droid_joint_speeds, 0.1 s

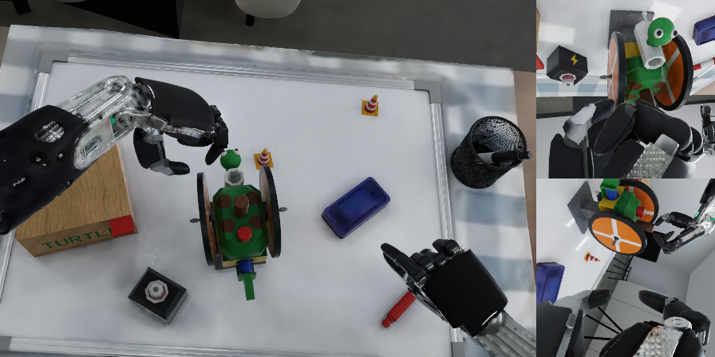R joints -48 -66 50 -106 41 4 -35, 358 -113 181, 55 79 -26, -7 35 93, 28, tips 16 20 147, -1 70 141, -6 41 89, -15 37 86, -37 37 81. L joints -96 54 -74 -65 13 -23 -37, 438 136 179, -53 -41 -74, 43 -88 19, 23, tips 41 23 135, 55 69 123, 45 47 85, 53 47 79, 68 35 63. Camera 133 65 881, 39 -3 -92, 12 -99 8

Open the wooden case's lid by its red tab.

[0.00, 0.00, 0.00, 0.00, 0.00, 0.00, 0.00, 0.68, 0.000, 0.000, 0.000, 0.000, 0.000, 0.000, 0.000, 0.000, 0.000, 0.000, 0.000, 0.000, 0.000, 0.000, 0.000, 0.40, 0.49, 0.15, -0.65, 0.01, 0.39, 0.82, 0.68, 0.000, 0.000, 0.000, 0.000, 0.000, 0.000, 0.000, 0.000, 0.000, 0.000, 0.000, 0.000, 0.000, 0.000, 0.000]
